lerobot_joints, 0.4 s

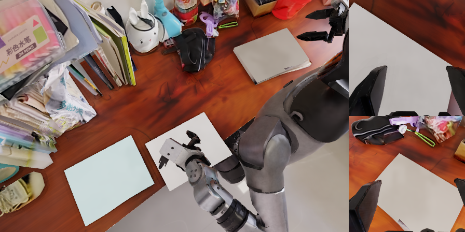R joints 14 -38 -64 -50 8 78 86, 170 -269 183, 72 34 -61, 41 -91 -2, 81. L joints 50 30 45 -48 -92 55 11, 121 226 71, 66 -18 -73, 24 -86 44, 66. Camera 34 315 701, 25 -18 -95, -59 -81 0
{"right_j1.pos": 14.3, "right_j2.pos": -38.2, "right_j3.pos": -64.3, "right_j4.pos": -49.6, "right_j5.pos": 8.5, "right_j6.pos": 77.8, "right_j7.pos": 85.8, "right_grip.pos": 100, "left_j1.pos": 50.4, "left_j2.pos": 30.2, "left_j3.pos": 44.9, "left_j4.pos": -48.0, "left_j5.pos": -92.4, "left_j6.pos": 54.9, "left_j7.pos": 10.7, "left_grip.pos": 81}

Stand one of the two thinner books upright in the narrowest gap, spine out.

{"right_j1.pos": 14.3, "right_j2.pos": -38.2, "right_j3.pos": -64.3, "right_j4.pos": -49.6, "right_j5.pos": 8.5, "right_j6.pos": 77.8, "right_j7.pos": 85.8, "right_grip.pos": 100, "left_j1.pos": 62.5, "left_j2.pos": 13.3, "left_j3.pos": 49.7, "left_j4.pos": -43.5, "left_j5.pos": -86.2, "left_j6.pos": 53.4, "left_j7.pos": -16.0, "left_grip.pos": 82}
